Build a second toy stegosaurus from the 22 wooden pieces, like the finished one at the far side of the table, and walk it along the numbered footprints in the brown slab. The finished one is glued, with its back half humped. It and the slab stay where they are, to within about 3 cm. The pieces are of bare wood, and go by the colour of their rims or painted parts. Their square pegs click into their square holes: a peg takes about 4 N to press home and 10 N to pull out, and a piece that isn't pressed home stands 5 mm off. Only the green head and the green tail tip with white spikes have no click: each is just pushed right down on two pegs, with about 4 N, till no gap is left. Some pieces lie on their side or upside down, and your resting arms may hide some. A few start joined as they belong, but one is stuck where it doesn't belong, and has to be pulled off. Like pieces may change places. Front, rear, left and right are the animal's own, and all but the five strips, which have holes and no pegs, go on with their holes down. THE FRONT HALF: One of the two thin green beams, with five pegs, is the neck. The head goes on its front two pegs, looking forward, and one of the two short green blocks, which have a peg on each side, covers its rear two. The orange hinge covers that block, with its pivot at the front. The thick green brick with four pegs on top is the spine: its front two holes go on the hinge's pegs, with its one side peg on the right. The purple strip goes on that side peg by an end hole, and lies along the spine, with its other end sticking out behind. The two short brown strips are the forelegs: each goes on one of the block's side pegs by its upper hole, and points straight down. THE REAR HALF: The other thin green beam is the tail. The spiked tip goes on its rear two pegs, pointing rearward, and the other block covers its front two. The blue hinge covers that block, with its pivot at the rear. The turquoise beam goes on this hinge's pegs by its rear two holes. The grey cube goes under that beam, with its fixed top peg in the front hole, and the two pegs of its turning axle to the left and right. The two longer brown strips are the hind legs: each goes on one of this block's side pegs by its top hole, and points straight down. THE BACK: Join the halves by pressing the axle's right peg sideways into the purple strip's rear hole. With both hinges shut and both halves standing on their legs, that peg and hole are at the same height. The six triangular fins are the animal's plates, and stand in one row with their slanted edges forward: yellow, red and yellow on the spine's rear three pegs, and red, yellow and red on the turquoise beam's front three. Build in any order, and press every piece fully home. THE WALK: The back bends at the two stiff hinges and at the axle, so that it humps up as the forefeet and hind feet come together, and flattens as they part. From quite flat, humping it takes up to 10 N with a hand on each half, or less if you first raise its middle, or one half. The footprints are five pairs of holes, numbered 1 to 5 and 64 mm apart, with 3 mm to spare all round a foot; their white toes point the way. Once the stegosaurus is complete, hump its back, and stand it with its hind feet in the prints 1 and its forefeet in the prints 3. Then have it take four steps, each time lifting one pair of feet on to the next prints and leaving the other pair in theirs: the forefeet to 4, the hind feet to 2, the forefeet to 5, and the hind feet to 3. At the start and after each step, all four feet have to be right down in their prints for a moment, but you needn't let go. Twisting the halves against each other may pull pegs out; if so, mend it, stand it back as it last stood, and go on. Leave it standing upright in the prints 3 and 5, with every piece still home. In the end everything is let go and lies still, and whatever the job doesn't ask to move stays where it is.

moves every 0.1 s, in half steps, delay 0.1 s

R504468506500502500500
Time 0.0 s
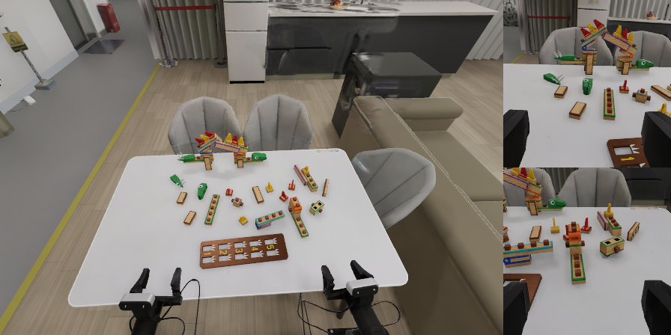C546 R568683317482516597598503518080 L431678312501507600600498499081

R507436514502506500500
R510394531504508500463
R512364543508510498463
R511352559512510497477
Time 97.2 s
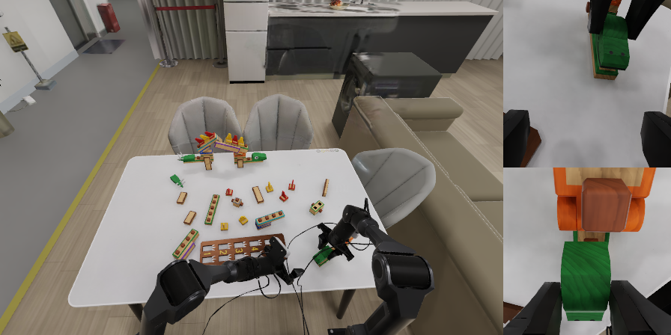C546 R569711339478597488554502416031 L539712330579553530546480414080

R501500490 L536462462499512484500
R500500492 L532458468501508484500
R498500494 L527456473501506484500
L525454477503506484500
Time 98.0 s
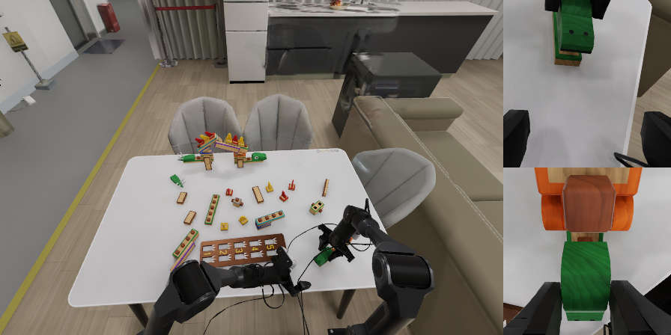C546 R569711338478597487554501416031 L544717322583552521538475411080

L519454487503502486500
L516450493505500486500
L514446497505500486500
L512442499505498486500
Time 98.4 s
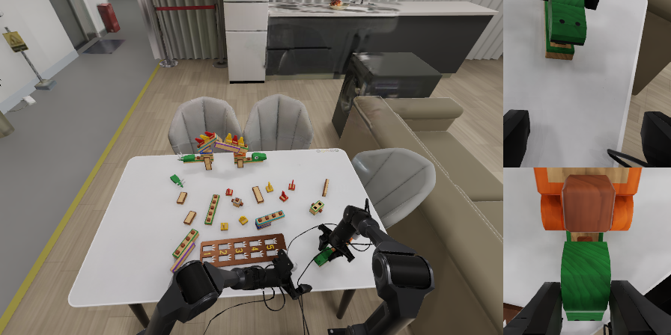C546 R569711338478597487554501416031 L545719321583552519537474411080

L512442499505498486500
L512442501505500486500
L510442499505500486500
L508448500505500488500
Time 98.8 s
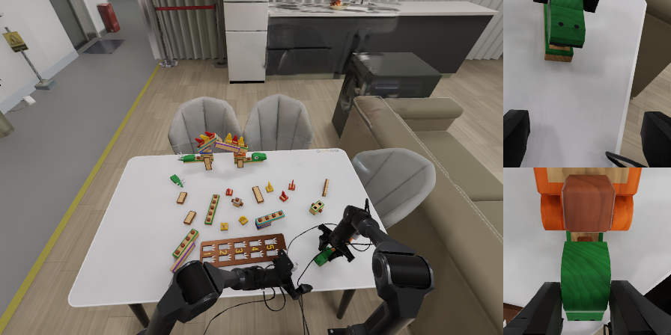C546 R569711338478597487554501416031 L546716321584550520537474411080

L506462500502500492500
L502482498
L500496498
hold
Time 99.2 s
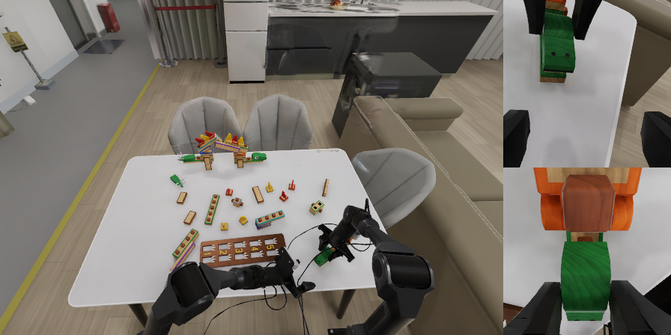C546 R569711338478597487554501416031 L547711321586546520535474410080

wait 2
R500502500
R498504500
R498506500
R498506500
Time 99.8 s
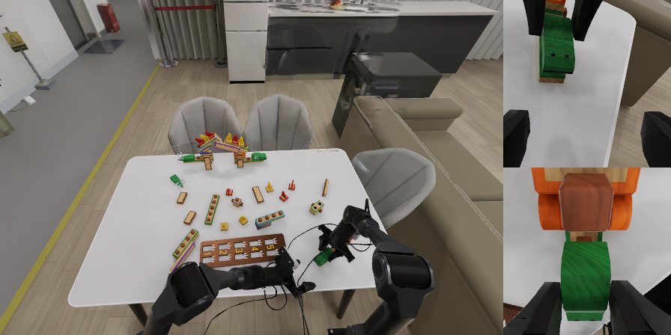C546 R569711338478596486554500416031 L547711321586546520535474410080

R498506502
R500508504
R500508504
R500508506
